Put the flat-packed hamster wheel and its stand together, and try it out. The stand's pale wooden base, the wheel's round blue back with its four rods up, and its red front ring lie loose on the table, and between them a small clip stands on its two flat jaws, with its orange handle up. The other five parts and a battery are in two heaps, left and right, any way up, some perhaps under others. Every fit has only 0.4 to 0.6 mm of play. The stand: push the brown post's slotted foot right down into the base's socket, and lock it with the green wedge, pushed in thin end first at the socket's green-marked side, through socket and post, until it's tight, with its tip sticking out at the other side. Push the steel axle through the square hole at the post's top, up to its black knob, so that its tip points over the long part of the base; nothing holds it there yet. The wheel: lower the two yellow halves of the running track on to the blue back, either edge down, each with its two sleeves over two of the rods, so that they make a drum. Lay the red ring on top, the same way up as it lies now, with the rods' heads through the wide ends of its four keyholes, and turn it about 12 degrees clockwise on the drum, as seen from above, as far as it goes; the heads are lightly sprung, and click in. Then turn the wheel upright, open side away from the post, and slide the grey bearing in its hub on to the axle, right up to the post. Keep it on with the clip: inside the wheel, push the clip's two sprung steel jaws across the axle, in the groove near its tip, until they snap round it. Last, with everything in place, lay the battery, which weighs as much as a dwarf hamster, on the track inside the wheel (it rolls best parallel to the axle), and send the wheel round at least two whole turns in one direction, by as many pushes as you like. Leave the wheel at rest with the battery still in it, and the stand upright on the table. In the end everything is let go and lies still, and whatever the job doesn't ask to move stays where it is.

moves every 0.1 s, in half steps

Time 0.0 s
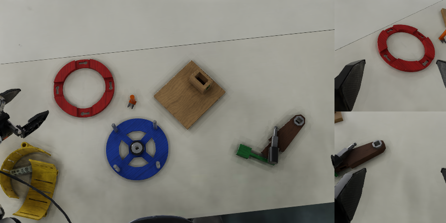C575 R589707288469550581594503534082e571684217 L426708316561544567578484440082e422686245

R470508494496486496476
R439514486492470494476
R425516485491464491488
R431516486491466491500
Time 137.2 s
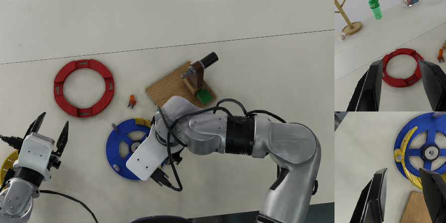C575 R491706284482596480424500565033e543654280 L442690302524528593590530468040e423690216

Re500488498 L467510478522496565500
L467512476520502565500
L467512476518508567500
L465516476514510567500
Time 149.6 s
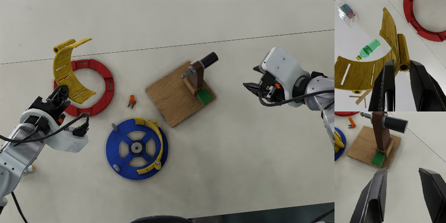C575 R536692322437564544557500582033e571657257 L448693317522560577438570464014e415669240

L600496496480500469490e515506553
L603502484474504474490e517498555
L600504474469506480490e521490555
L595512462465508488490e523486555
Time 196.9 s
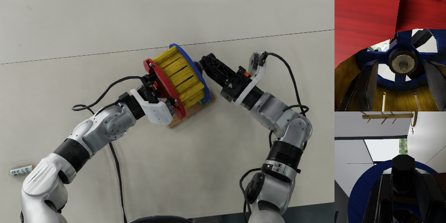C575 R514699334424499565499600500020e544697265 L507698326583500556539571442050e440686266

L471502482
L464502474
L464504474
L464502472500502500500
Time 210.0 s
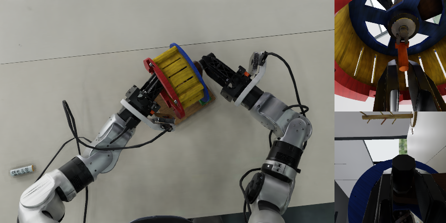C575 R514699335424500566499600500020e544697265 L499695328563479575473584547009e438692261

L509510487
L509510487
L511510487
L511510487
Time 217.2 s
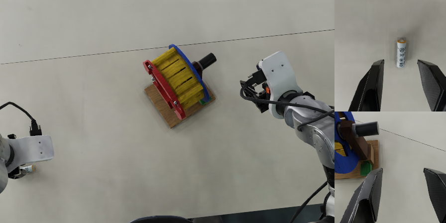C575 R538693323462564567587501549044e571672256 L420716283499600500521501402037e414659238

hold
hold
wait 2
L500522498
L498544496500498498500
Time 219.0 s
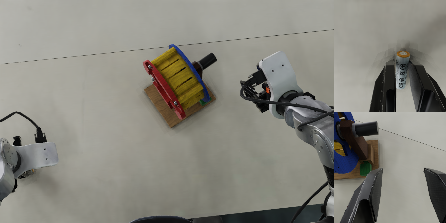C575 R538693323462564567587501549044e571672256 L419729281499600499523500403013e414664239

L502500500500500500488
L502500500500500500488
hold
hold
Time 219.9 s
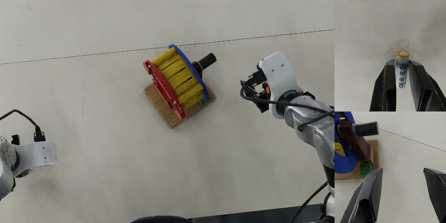C575 R538693323462564567587501549044e571672256 L420724282499600499523499403013e414663240

L567468558501470484490
L582488573501460484490
L572498573499458490490
L570504570496462500490
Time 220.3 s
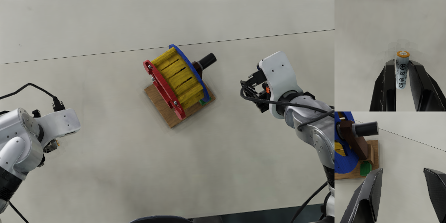C575 R538693323462564567587501549044e571672256 L436722296509600501541497409013e420670253

L570504572496466508490
L560504564497472514490e573494587
L547504555497474518490e574486573
L532506536495482514490
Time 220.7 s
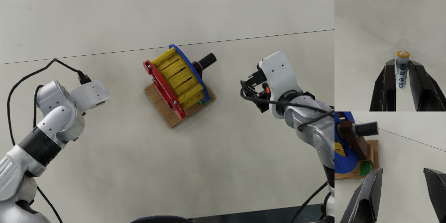C575 R538693323462564567587501549044e571672256 L449722307503600501553499415013e432671268

L524508526495488510490
L507500516500492506490
L503496512
L502494508
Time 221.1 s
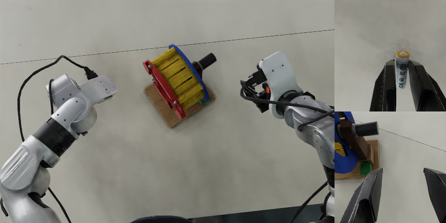C575 R538693323462564567587501549044e571672256 L450723309500600498558498418013e437671271

L504492508
L504492508
L504492508
L504496506
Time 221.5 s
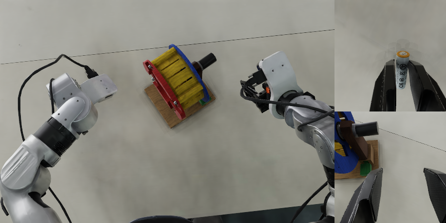C575 R538693323462564567587501549044e571672256 L451723310499600499557499418013e437671271

L502498502
hold
hold
hold
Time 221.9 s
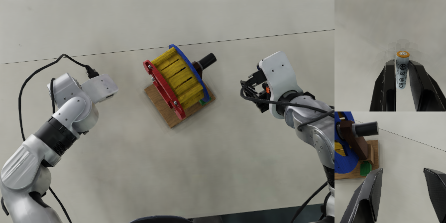C575 R538693323462564567587501549044e571672256 L451723310499600499557500418013e437671271

hold
L498510500496500506490
L496520500489500513490
L494524500491500511490
L492522498494498508490
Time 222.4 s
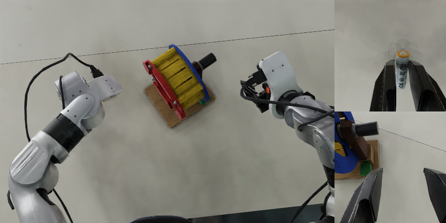C575 R538693323462564567587501549044e571672256 L451725310494600496557500418013e440671273

L494516498
L496516496
L496512496
L498510494
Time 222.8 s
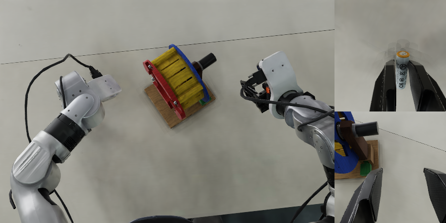C575 R538693323462564567587501549044e571672256 L450726310493600495557500418013e441672273

L500508496498500500516
L500506496498500500516e498494500
L500506496498500500512e498494500
L502506492
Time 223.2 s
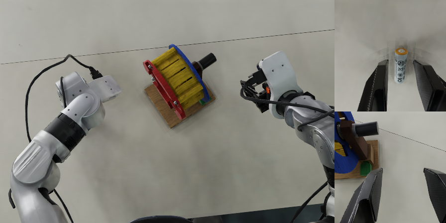C575 R538693323462564567587501549044e571672256 L450727310493600495557500418027e441671273

L498504496
hold
hold
hold
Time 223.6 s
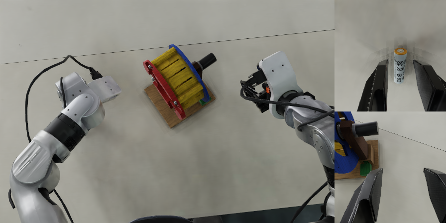C575 R538693323462564567587501549044e571672256 L450727310493600495557499418027e441671273

hold
hold
hold
L502468500502500498500
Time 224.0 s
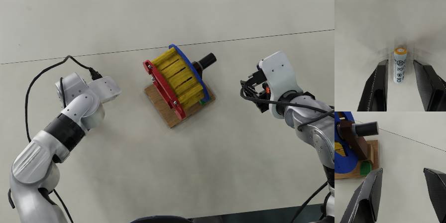C575 R538693323462564567587501549044e571672256 L450727310493600495557500418027e440671273

L502438500504500496500
L496442496515500479508
L493468488524502461508
L493486486533504450507
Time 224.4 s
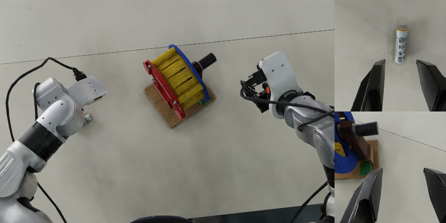C575 R538693323462564567587501549044e571672256 L446721307506600502560499420035e430669266

L504484496541508446500
L502480502543506445500
L500476504545506445500
L496472506547504445500e459510411
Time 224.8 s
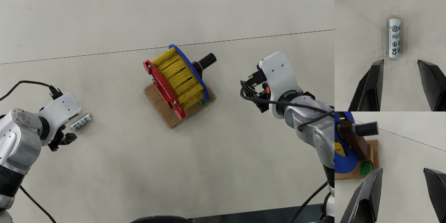C575 R538693323462564567587501549044e571672256 L443723303535591521558496419037e419676250

L494470506547504445500e471508420
L494468506547502445500
L488470505547502445500
L482470505543500453500
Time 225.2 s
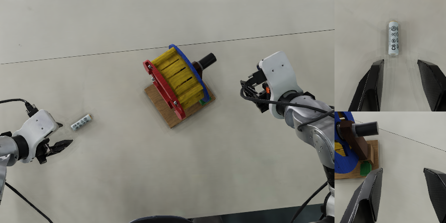C575 R538693323462564567587501549044e571672256 L441722301561569540558497418037e416679238

L482476503539500458500
L484480501528500470500
L486486497519498477500
L490490497511498487500
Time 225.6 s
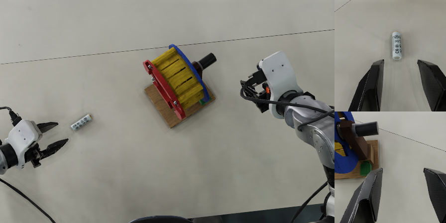C575 R538693323462564567587501549044e571672256 L439720302571550549557499418037e418684235

L494494498506498492500
L496494500
L498496500
L498496500
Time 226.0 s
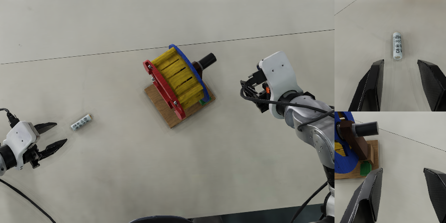C575 R538693323462564567587501549044e571672256 L439720302572548550557500418037e418685235

L500496500
hold
hold
hold
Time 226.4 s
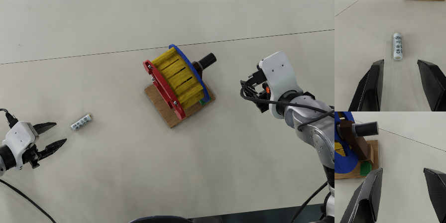C575 R538693323462564567587501549044e571672256 L439719302572547551558499418037e418685235

hold
L513512509
L527524520
L531532524
L525534520
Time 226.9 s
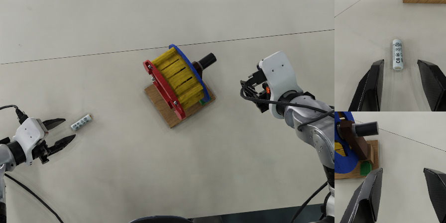C575 R538693323462564567587501549044e571672256 L443722305573545551557499418037e420688237

L519532515496500504500
L517528511
L511522509
L508516504
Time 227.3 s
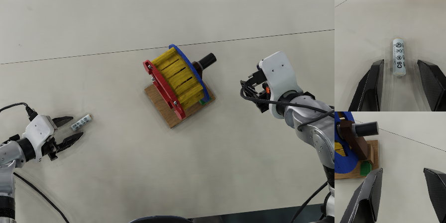C575 R538693323462564567587501549044e571672256 L446726307573546550558498418037e422690240

L504508502
L502504502
L502502502500502504462
L502502502500502504462
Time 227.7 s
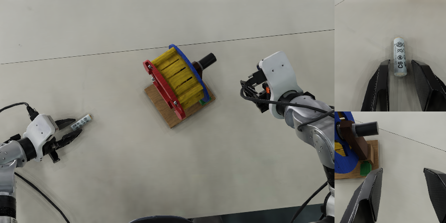C575 R538693323462564567587501549044e571672256 L446726307573547550558498418018e422690240

L502504500500502502478
L502502500500502502489
L500502500500500502489
L500502500500500502489
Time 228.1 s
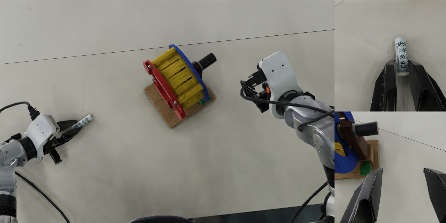C575 R538693323462564567587501549044e571672256 L447726307573547550557499418013e422690240

hold
hold
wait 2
L500488498
L502476498
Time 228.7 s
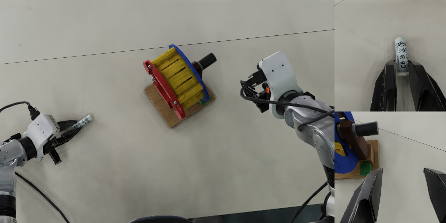C575 R538693323462564567587501549044e571672256 L447726307572549549557499418013e422689240

L504466500
L506458504
L540452508504500492490
L573448511505500490490
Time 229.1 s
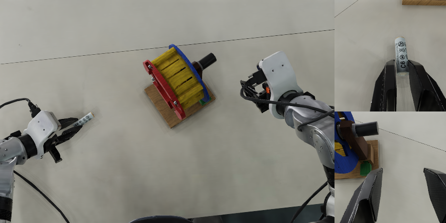C575 R538693323462564567587501549044e571672256 L450720307572548549557499418013e420687239

L601448512507502490490
L609454513505502490490
L613460513505502490490
L616460511507502490490
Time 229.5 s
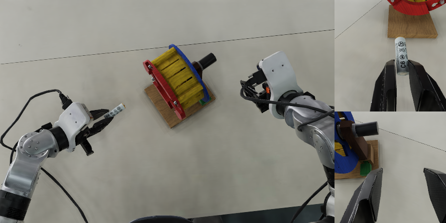C575 R538693323462564567587501549044e571672256 L469713310575544550556500417013e422688241

L602466508504502492490
L590470507504502492490
L566478504502502494490
L550482503502502494490
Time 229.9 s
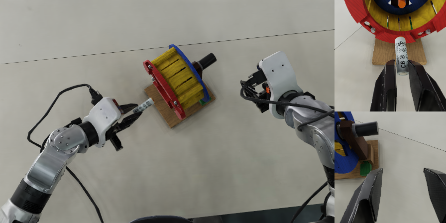C575 R538693323462564567587501549044e571672256 L483709311576541550555500417013e426691247

L528488502
L516490501
L508490500
L508488500
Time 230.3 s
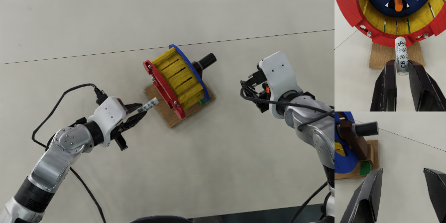C575 R538693323462564567587501549044e571672256 L485709311576540550555499417013e427692248

L508488500
L506490500
L504492502
L502494502
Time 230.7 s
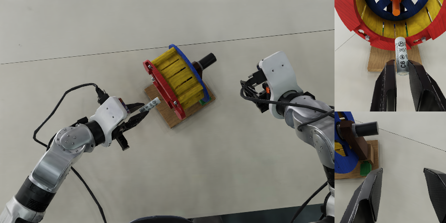C575 R538693323462564567587501549044e571672256 L486708311577539550555499416013e427692248

hold
hold
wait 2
L515502511504500492490
L531502524511500483490
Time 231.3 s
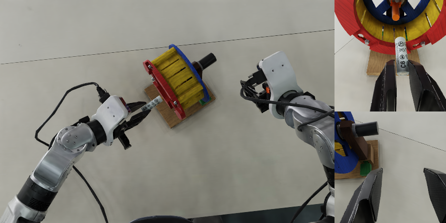C575 R538693323462564567587501549044e571672256 L488707313579535551555498416013e428693249

L538504534511500487490
L538508534506500496490
L540508531
L542512529
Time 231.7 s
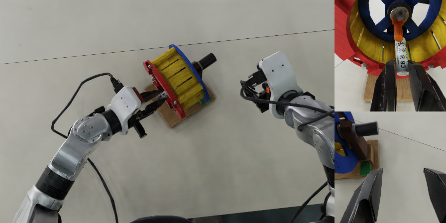C575 R538693323462564567587501549044e571672256 L496706319581528552554499416013e435696253

L525514518
L507514508
L500510502
L500506500
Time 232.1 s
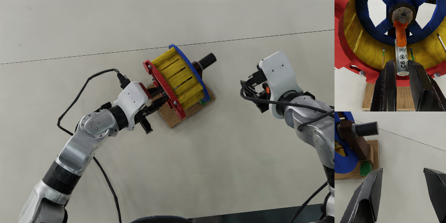C575 R538693323462564567587501549044e571672256 L498707320580529552555499416013e437696256

L502506498
L502504498
hold
hold
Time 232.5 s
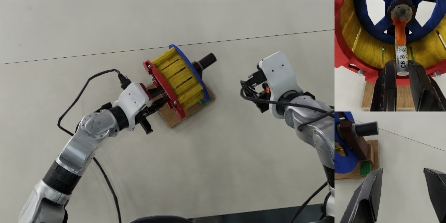C575 R538693323462564567587501549044e571672256 L498708320580530552554499416013e437696256

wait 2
L506502504
L511504509
L515508513
L513510511
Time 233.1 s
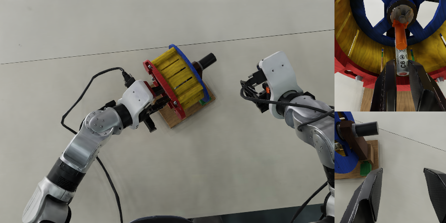C575 R538693323462564567587501549044e571672256 L500709321580530551554499416013e439696257

L508508506
L502504504
hold
hold
